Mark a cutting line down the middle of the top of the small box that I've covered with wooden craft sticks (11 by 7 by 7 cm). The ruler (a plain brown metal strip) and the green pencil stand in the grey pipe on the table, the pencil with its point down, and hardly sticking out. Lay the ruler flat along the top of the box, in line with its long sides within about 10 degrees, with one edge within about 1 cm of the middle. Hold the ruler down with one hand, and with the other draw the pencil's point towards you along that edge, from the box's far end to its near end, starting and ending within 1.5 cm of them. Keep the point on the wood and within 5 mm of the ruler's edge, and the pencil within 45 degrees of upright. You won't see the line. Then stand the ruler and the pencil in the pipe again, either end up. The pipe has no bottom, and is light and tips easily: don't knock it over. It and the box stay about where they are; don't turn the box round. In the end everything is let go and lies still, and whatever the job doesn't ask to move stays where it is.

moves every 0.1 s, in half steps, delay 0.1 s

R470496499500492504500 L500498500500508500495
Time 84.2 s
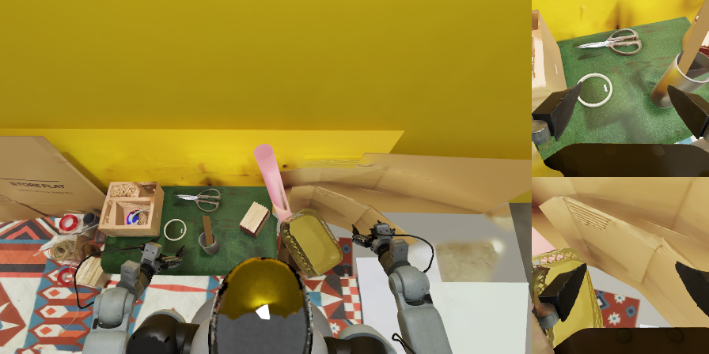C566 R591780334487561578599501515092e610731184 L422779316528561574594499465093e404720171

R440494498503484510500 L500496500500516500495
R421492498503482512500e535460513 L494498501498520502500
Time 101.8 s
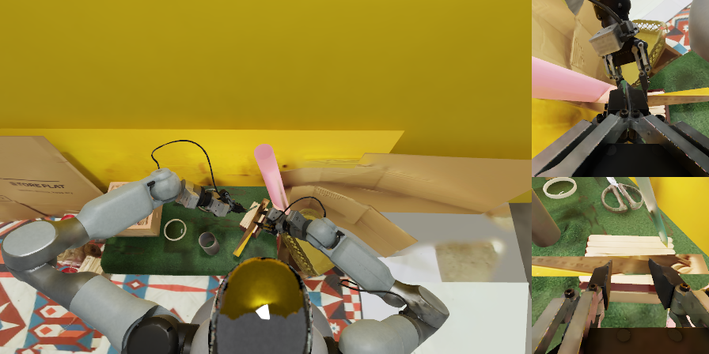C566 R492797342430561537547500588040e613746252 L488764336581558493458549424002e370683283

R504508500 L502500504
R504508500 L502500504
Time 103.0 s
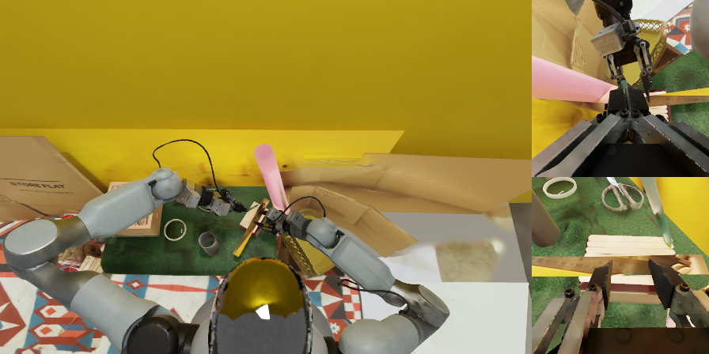C566 R492797342430561537547500588040e613746253 L490765337581558493458549424002e371684285

R504506500 L497508494
R504506500 L493508489
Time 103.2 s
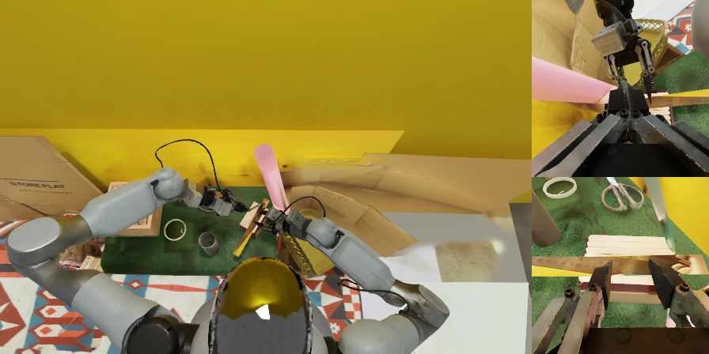C566 R492797342430561537547500588040e613746253 L490766337581558493458549424002e371684285

R504506498 L492508483
R504506498 L487506475
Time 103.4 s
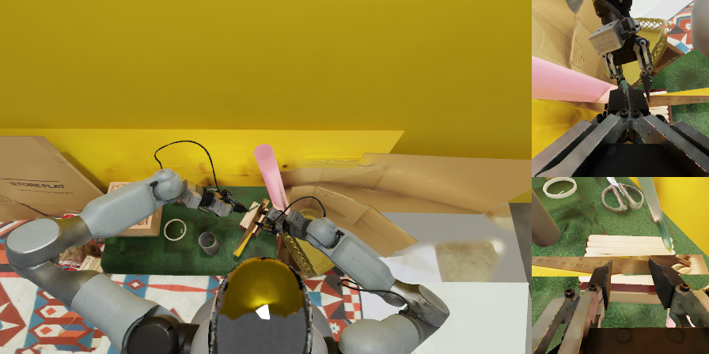C566 R492797342430561537547500588040e613746253 L489766336581558494458550424002e371684284

R504506500 L485506467
R504506500 L482504466
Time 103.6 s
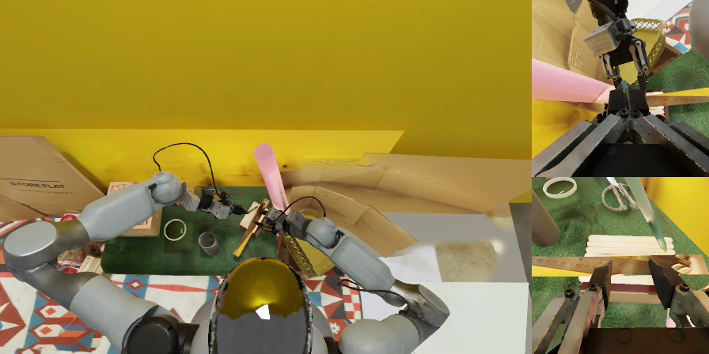C566 R492797342430561537547500588040e613746253 L488766334581558494458550424003e369684282

R504506498 L484504465
R504506498 L484502465
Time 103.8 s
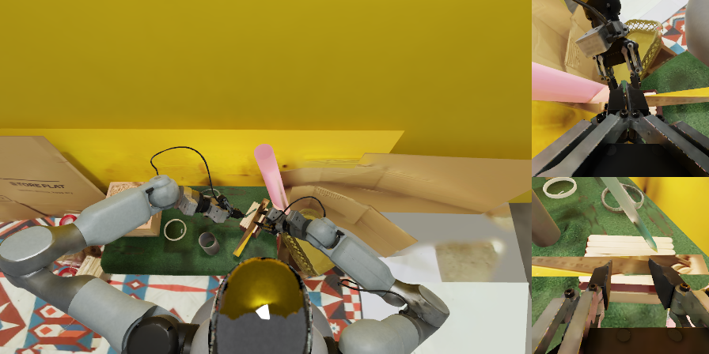C566 R492797342430561537547500588040e613746253 L486767331581558494458550424003e368684279

R504506500 L484502465
R504506500 L484502465
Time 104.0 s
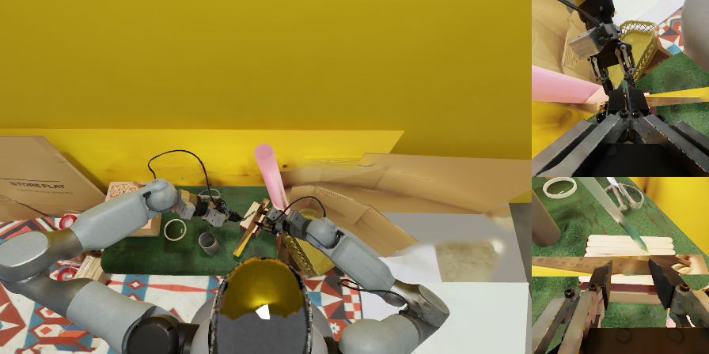C566 R492797342430561537547500588040e613746253 L485767328581558494458550424003e366685276

R504506498 L484502465
R504506498 L484500465
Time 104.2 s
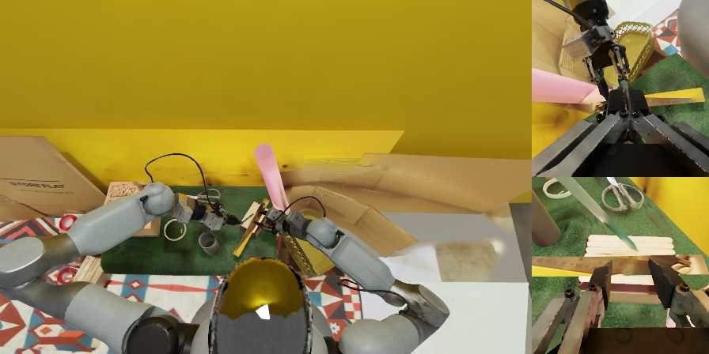C566 R492797342430561537547500588040e613746253 L483767325581558494458550424003e365685273

R504506500 L484500465
R504506500 L486500465
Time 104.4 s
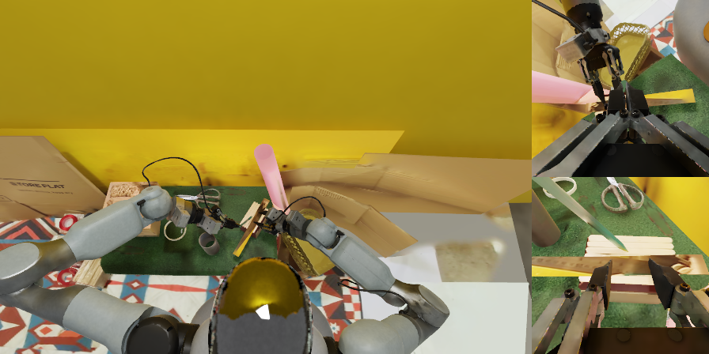C566 R492797342430561537547500588040e613746253 L481767322581558494458549424003e364685269

R504506498 L486500465
R504506498 L487500469
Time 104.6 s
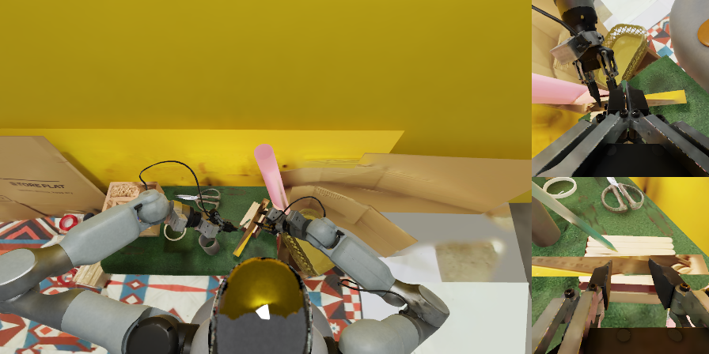C566 R492797342430561537547500588040e613746253 L480767319581558494458549424003e363686266

R504506500 L489500473
R504506500 L492500479
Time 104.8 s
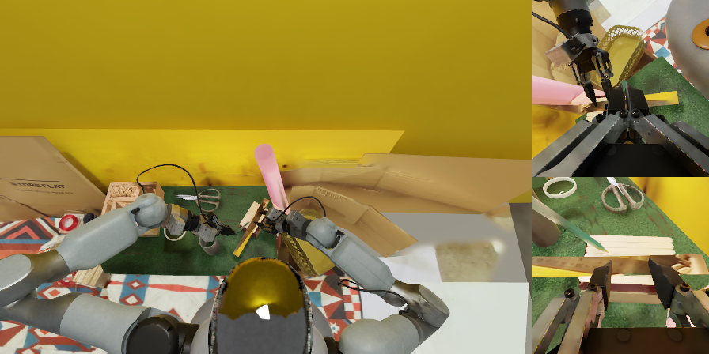C566 R492797342430561537547500588040e613746253 L479768317581558494458549424003e362686263

R504506498 L494500484
R504506498 L495500488
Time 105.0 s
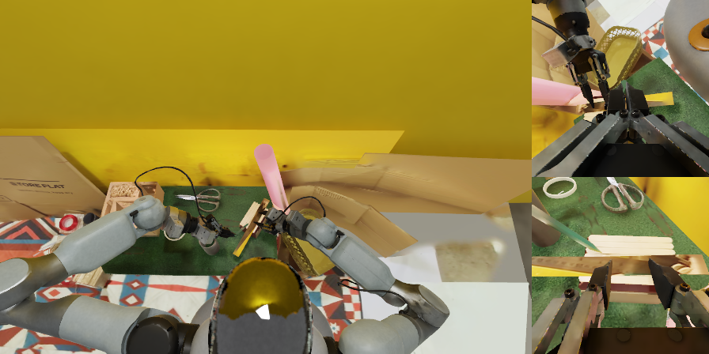C566 R492797342430561537547500588040e613746253 L478768315581558493458549424003e361686262

R504506500 L495500486
R504506500 L494500484
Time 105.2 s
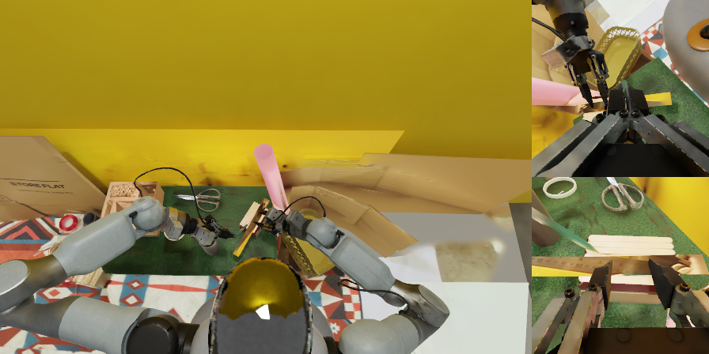C566 R492797342430561537547500588040e613746253 L478768315581558494458549424003e361686260

R504506498 L494500484
R504506498 L494500484
